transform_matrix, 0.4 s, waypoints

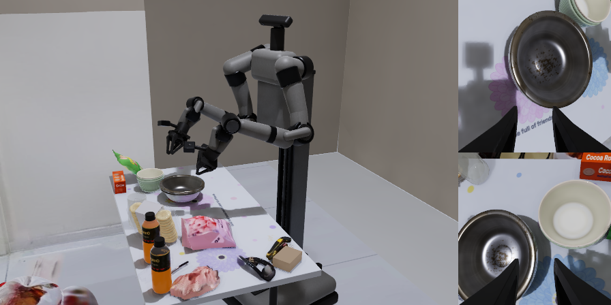R 474 -161 166, 65 22 -73, 1 -96 -28, 32. L 480 82 165, 21 -58 -79, -52 -75 41, 32. Base. Camera 1314 1479 828, -54 -77 -34, -82 57 0
right matrix: 0.761 0.007 0.649 0.474 -0.177 -0.960 0.218 -0.161 0.624 -0.281 -0.729 0.166; gripper: 0.032
left matrix: 0.829 -0.517 0.213 0.480 -0.321 -0.752 -0.576 0.082 0.458 0.409 -0.789 0.165; gripper: 0.032
base: 0.000 0.000 0.000

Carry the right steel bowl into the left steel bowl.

done
